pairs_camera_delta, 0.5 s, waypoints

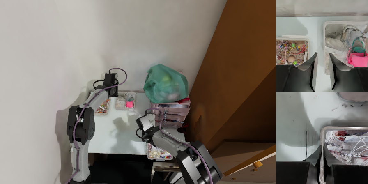R 60 276 865, 3 16 99, 100 2 -3, 3. L -169 12 1011, 3 -8 100, 100 4 -2, 22. Camera 868, -1 -67 -74

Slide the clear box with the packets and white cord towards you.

R: position x=+6 y=+3 z=+0 rotation rx=+1.0 ry=+0.1 rz=-0.7 grip=-3 | L: position x=+4 y=-6 z=+9 rotation rx=+0.5 ry=-0.1 rz=-1.1 grip=+1
